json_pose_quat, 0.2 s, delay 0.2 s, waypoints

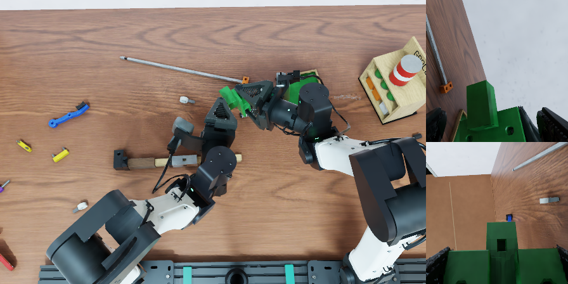R 400 -11 141, 49 84 -22, -11 -19 -98, 74. L 355 49 162, 98 -5 -17, 16 -23 96, 67. Camera 22 31 905, 33 3 -94, 0 -100 -4
{"right": {"position": [0.400, -0.011, 0.141], "rotation": [0.603, -0.753, 0.203, -0.166], "gripper": 0.074}, "left": {"position": [0.355, 0.049, 0.162], "rotation": [0.413, 0.609, 0.463, 0.494], "gripper": 0.067}}

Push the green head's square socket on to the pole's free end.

{"right": {"position": [0.360, -0.046, 0.127], "rotation": [0.454, -0.849, -0.096, -0.251], "gripper": 0.033}, "left": {"position": [0.335, 0.094, 0.140], "rotation": [0.110, 0.831, 0.187, 0.513]}}
